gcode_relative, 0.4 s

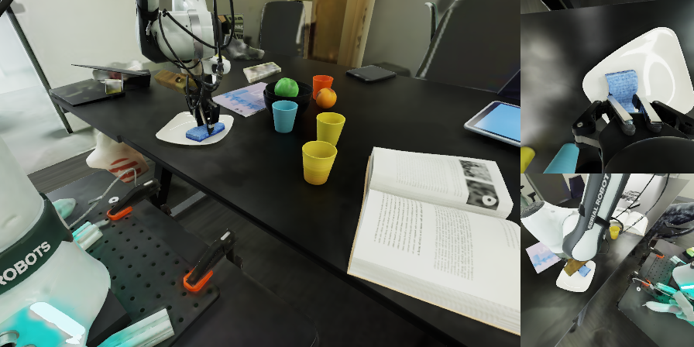R 496 313 21, -1 -1 -100, 5 100 -1, 47. Camera 53 -309 395, 60 54 -59, 66 -75 0

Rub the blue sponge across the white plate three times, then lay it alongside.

G91 G1 X2.1 Y50.7 Z-2.4 A0.1 B-0.1 C0.2 S7.5
